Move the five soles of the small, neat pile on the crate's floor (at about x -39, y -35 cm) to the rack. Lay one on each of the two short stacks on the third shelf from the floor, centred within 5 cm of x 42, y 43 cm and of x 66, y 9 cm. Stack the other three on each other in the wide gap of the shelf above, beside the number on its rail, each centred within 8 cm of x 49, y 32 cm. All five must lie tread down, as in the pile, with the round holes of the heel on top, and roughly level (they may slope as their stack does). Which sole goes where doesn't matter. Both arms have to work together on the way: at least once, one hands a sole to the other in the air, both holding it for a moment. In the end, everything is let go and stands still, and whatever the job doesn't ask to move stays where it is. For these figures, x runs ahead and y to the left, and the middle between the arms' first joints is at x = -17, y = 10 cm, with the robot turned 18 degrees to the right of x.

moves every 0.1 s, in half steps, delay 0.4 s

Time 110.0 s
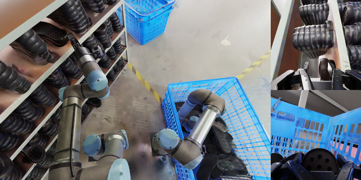C562 R612798257486498401403479514085 L419623390447504585503600498050

R477424571503524505490
R464384606505536505490
R448350632509544507490
R434324646511550510490
R419306654515554510490
R411298653515556510490
R406300642517554509490
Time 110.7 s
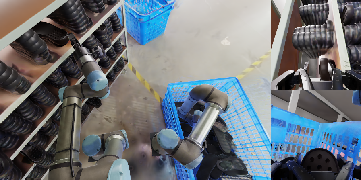C562 R608784270470499405408476530085 L419623390447504585503600498050

R409314624515548508490
R418338601515540506490
R436376576511530506490
R461422547508520503490
R481466519504510503490
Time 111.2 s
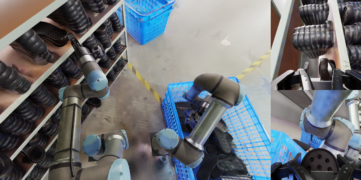C562 R589739304433504426430465562085 L419623390447504585503600498050

R495490503
hold
hold
hold
L511506506498502500500
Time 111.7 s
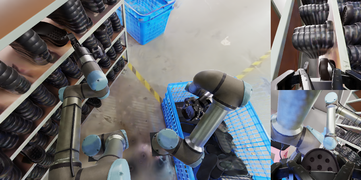C562 R578718318420506440444458571085 L419623390447504585503600498050

L545522521492512501500
L595548542486528502500
L650574554477544503500
L700600556471556504500
L749618539465566507500
L788636510462576511500
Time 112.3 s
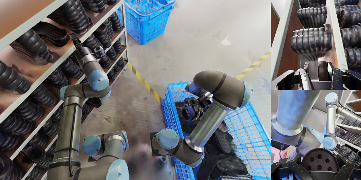C562 R578718317420506440444458571085 L424625392451506587503600495050

L693592494475550508500
L705602465474554510500
L739622428470564512500
L712606432474558510500
L698606402476556513500
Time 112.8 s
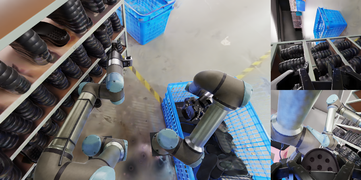C562 R578718317420506440444458571085 L474649400495527596490596473050

L713620357473566516500
L687606372476558515500
L659600352478554513500
L654608320478558515500
L633592340480550513500
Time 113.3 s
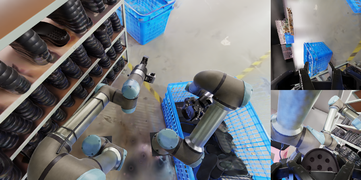C562 R578718317420506440444458571085 L520672385532546583467587464050

L600582345484544514500
L587580335484544514500
L597596294481556517500
L559572343486542514500
L531546401493526509500
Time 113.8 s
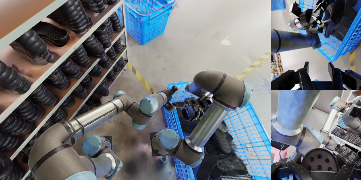C562 R578718317420506440444458571085 L557695349556564553443576469050

L510522457495510503500
L501508490
hold
hold
hold
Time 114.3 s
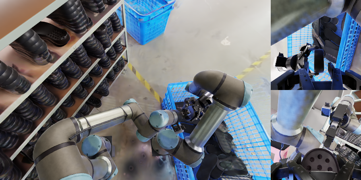C562 R578718317420506440444458571085 L572710316562574527428567482050

L515520508
L543558521
L553574524
L534550513
L510514501
hold
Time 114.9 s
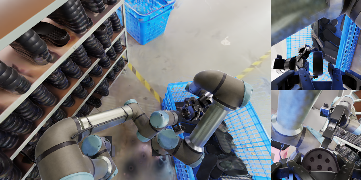C562 R578718317420506440444458571085 L574712316562574526428567482050

hold
hold
L500498500500500500472
L500498500500500500472
L500500500500500500473
L500500500500500500487
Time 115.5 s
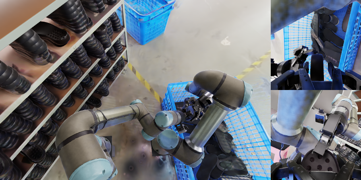C562 R578718317420506440444458571085 L579720318562574526428567482050

L500502500500500500493
L500502500500500500493
L500502500500500500493
hold
hold
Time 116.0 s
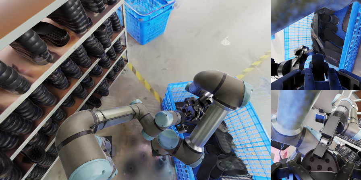C562 R578718317420506440444458571085 L579720318562574526428567482029

hold
R500500500500500500514
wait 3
R500496500
R500494498
R505486495
R509480493
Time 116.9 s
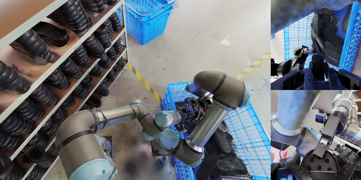C562 R578718317420506440444458571088 L579720318562574526428567482029

R512478498
R514482502
R516484502
R516484502
R520482501
R524482500
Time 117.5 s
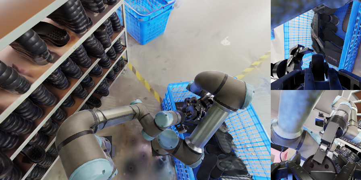C562 R579714317420506440444458571088 L579720318562574526428567482029

R522486499
R522488499
R524486500
R523488497
R520486499
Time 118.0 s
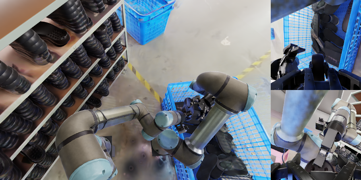C562 R584710317420506440444458571088 L579720318562574526428567482029

R522486499
R522486499
R512494500
hold
hold
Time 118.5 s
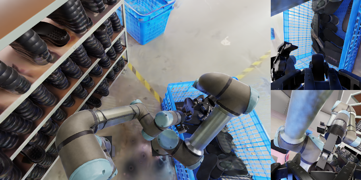C562 R589707316420506440444458571088 L579720318562574526428567482029

hold
L499496506502498498490
L495484521506494499490
L489468547512488498490
L481446572519480497490
L472424593525472494490
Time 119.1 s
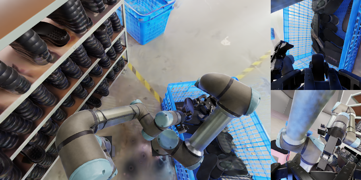C562 R591706316420506440444458571088 L579720318562574527428567482029

L460404607531466492490
L446386619536460491490
L429368625538454489490
L409352622538448487490
L390340615539444485490
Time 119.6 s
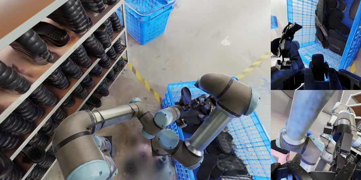C562 R591706316420506440444458571088 L575710332559568544432571481029

L371330604539442483490
L356328588539440481490
L339326567537438481490
L328332545535436479490
L321342524534436477490
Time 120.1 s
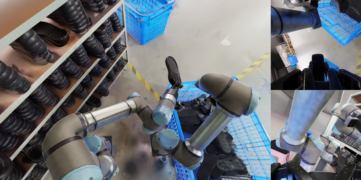C562 R591706316420506440444458571088 L556679359538544581447582480029

L320358502532438476490
L325374482530440476490
L333390467526444475490
L349410458522450477490
L364426452519456479490
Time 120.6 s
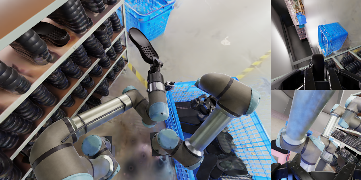C562 R591706316420506440444458571088 L518641371496515599470594485029

L386444451517462482490
L408458454513468484490
L433470464508476487490
L459482478505486493490
L483492491503494496490
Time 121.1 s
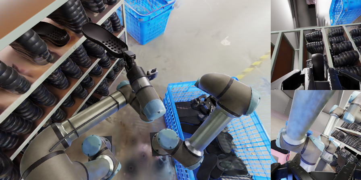C562 R591706316420506440444458571088 L482620363458501591492600495029

L494496497
hold
hold
hold
hold
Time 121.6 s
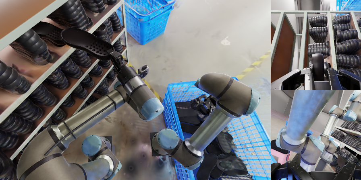C562 R591706316420506440444458571088 L471615357445500584500600500029

L495498505
L481498521502500500490
L459496543504500499490
L437496559507500497490
L420494565507502495490
L408496563507502495490
L403496556507502495490
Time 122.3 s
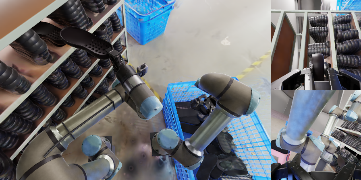C562 R591706316420506440444458571088 L469614360445499584500600501029

L404500549507500497490
L410502537507502497490
L424504525505502497490
L441504514
L464502509
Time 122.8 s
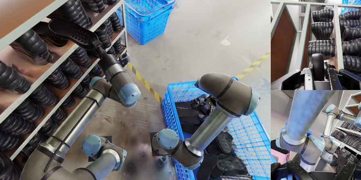C562 R591706316420506440444458571088 L449613374446497584504600506029

L485502504
hold
hold
hold
hold
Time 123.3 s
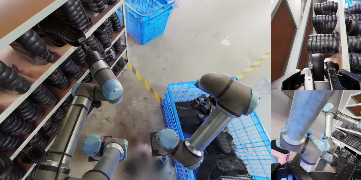C562 R591706316420506440444458571088 L435614378447495585505599509029

L490502511
L460508537494500501490
L422518565488500502490
L394526577482500501490
L391526565484498498490
L419520541488498496490
L461510517
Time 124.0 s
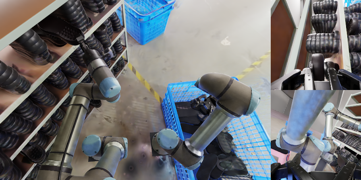C562 R591706316420506440444458571088 L431615383447497585505600506029

L490500503
hold
hold
hold
hold
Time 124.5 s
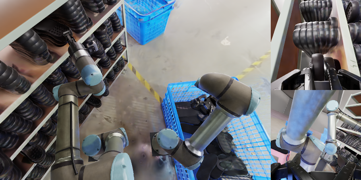C562 R591706316420506440444458571088 L414620393446506584506600497029

R501506496
R504520488502496498500
R507544479507494495500
R511568467511492494500
R513592455513490492500
R516610446515486492500
R519630436518484488500
R520644430518482486500
R523658425518480485500
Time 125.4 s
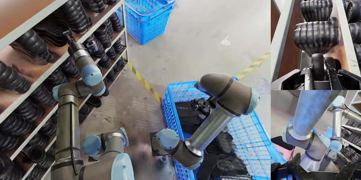C562 R592715312423512438440456567088 L414619393446506584506600497029

R524666421518478485500
R526674417521478483500
R527678413519478479500
R527678413520478477500
R525674411518476476500
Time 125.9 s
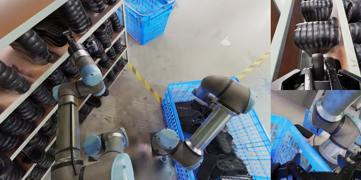C562 R597747297434529430427455551088 L414619393446506584506600497029

R525670413516476476500
R525662413514478476500
R524652417512478475500
R520640420510480475500
R517628424508480475500
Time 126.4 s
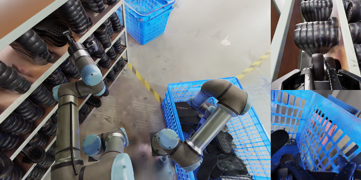C562 R603788277455550426412463529088 L414619393446506584506600497029

R515614427508484475500
R514598433505484477500
R511584441503486478500
R508570447503488482500
R505556454502490484500
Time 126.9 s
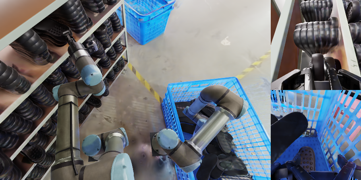C562 R608822259479564426403480511088 L414619393446506584506600497029

R502542462500492486500
R500530472499494490500
R498518484499498494500
R499506492
hold
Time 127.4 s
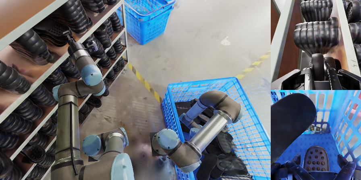C562 R611839247497568427400496500088 L414619393446506584506600497029

hold
hold
hold
R501508492500500502500 L500502500
R500516486
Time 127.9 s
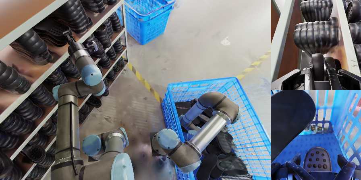C562 R611842244501568426400500499088 L414619393446506584506600497029

R501520480499498506500 L500504502
R499520480 L500506502498500500490
R501520478497500506500 L500506502
R499522478497500504500 L500506500498500498490
R501522478497500508500
R501524478499500510500 L500504500
R501520482499500510500
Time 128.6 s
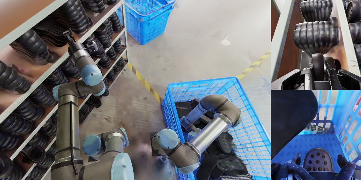C562 R611846241500568426400497498088 L414620393446506584506600497029

R498520484501500508500 L500504500498500498490
R498520486501500508500 L500504500
R498518488503500507500 L500504500
R495512493503500505500
R494506497506500503500 L500504500
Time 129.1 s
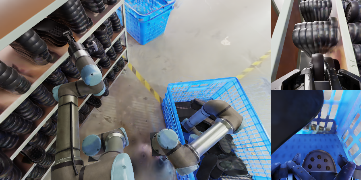C562 R612851237496566425400492498088 L414620393446507584507600496029

R494502501506502501500 L500506500
R496504501507502495500 L500506500
R498508502506500489500 L500504500498500498490
R502510500506500485500
R504508501507500483500 L500504500
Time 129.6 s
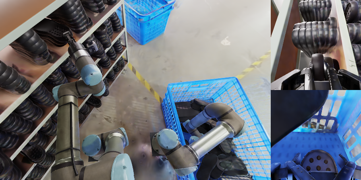C562 R611854235493568427401488498088 L414621393447508584508600496029

R504508501504500486500 L500500500500500500521
R502506500503500490500 L500500500500500500521
L500502500498500500521
L500502500500500500513
R500498500500500500490 L509500495
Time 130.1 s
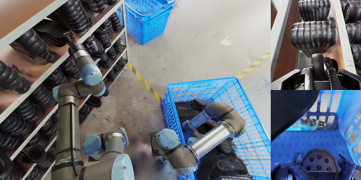C562 R611856235499572431400497498088 L414622393447509584509600495029

R502498500500500500490 L520498489
R500498500500500500491 L524502487
R500498500500500500493 L524502485
R500500500500500500493 L526502486
R502500502500500500493 L524502487
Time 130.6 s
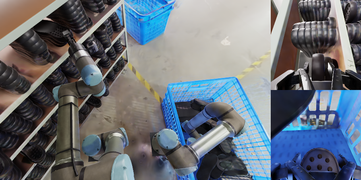C562 R611856235502573431400500498087 L414621393446508584508600496050

L524500487
R500500500 L522500487
L526498488
L517498492
R500498500 L515498492
